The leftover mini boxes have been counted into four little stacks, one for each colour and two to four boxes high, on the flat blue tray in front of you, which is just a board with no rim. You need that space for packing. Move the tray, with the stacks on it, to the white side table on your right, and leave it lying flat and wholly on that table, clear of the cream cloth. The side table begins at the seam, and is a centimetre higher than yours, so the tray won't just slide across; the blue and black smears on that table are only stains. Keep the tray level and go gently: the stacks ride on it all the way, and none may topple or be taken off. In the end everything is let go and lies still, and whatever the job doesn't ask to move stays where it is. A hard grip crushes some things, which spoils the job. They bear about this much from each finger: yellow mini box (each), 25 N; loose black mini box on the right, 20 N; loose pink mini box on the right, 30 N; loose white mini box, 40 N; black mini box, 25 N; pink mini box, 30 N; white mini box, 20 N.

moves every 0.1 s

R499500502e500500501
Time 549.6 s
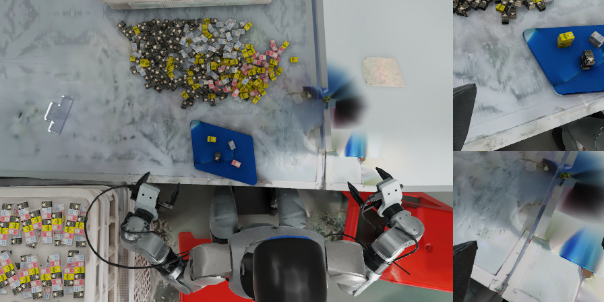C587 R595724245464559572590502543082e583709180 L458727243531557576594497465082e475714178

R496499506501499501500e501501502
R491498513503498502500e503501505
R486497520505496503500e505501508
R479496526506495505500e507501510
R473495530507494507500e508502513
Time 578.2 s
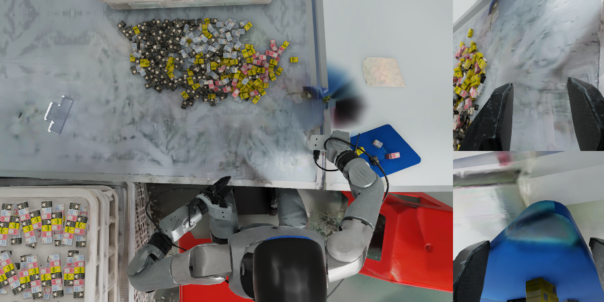C587 R598772265533594492518502598065e584694240 L505749240570545554511569428033e452697187

R517502498500501498500
R515501498
R510501497
R508501497500501499517
R507501497500501499517
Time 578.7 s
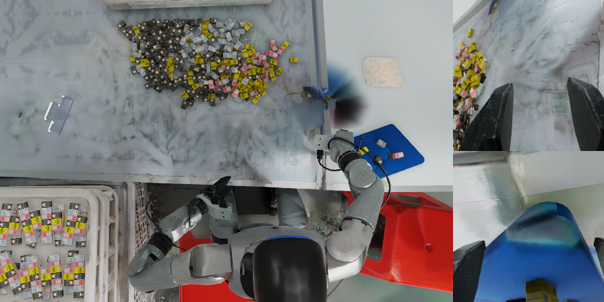C587 R600773265534594493517502599076e584694239 L505749240570545554511569428033e452697187

R507501497499501499510
R507500497
R507500497
R504500497
R502499498
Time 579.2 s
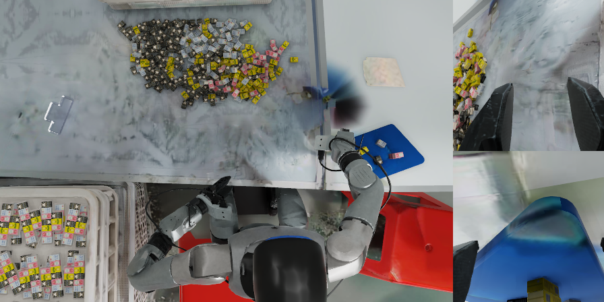C587 R601773265534594492517502598081e584694239 L505749240570545554511569428033e452697187

R500499500
R495494500
R491489500
R485479496501501502500
R483472492502503504500
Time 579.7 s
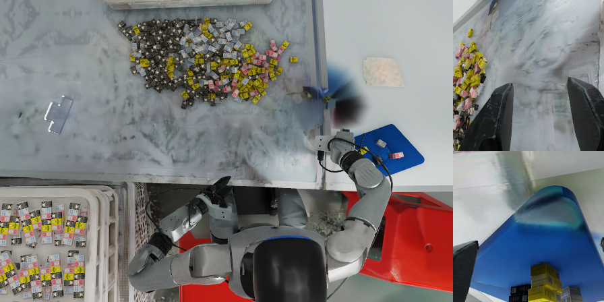C587 R600768264536593492518501598081e588690239 L505749240570546554511569428033e452697187

R478468482504507510500
R471469475505510516500
R465470468508514523500
R461473465510517527500
R461475467510517528500
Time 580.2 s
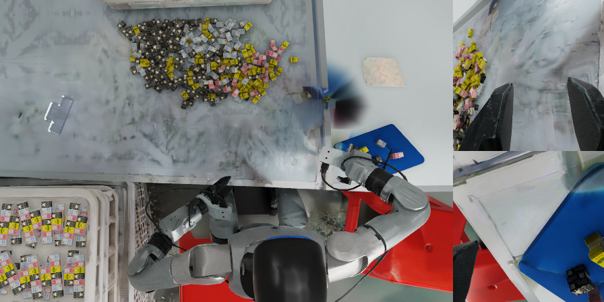C587 R594755250512599496538499592081e602677228 L505749240570546554511569428033e452697187

R461476475511515527500
R467481486509510521500
R473486492507507516500
R481492499504503510500
R489495500502502506500
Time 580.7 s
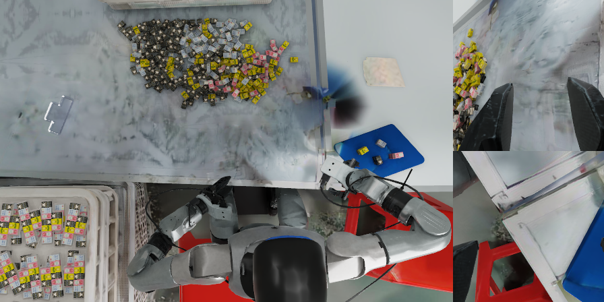C587 R585750243491599506551500586081e607670218 L505749240570546554511569428033e452697187

R492497502501500503500
R494498501
R496498500
R496498501
R496499500
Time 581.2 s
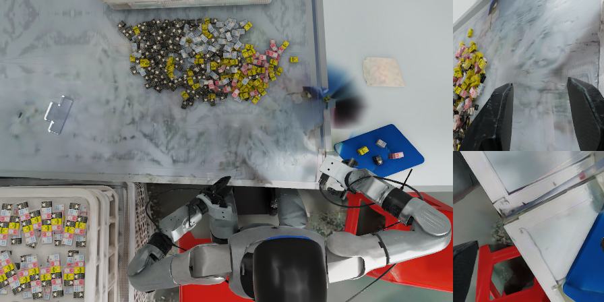C587 R584749244489599506550500586081e608670218 L505749240570546554511569428033e452697187

R498499500
hold
hold
hold
hold
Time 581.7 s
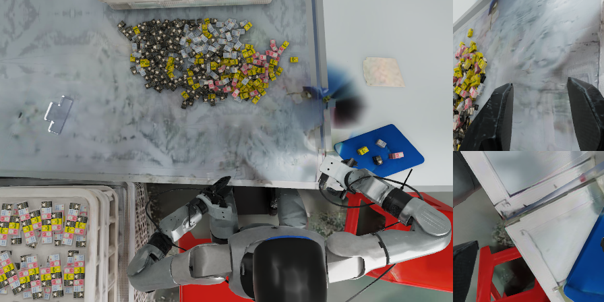C587 R584749244488599506551500586081e608670218 L505749240570546554511569428033e452697187

hold
hold
hold
hold
hold
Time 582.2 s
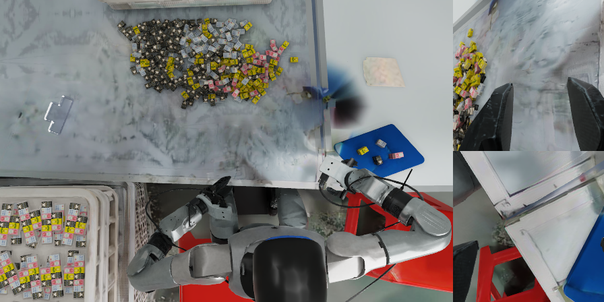C587 R584749244488599506551500586081e608670218 L505749240570546554511569428033e452697187

hold
hold
hold
hold
hold
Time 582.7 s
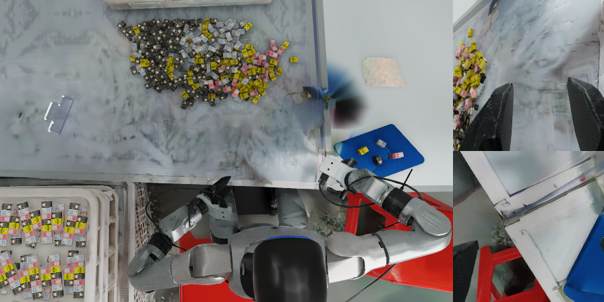C587 R584749244489599506551500586081e608670218 L505749240570546554511569428033e452697187

done
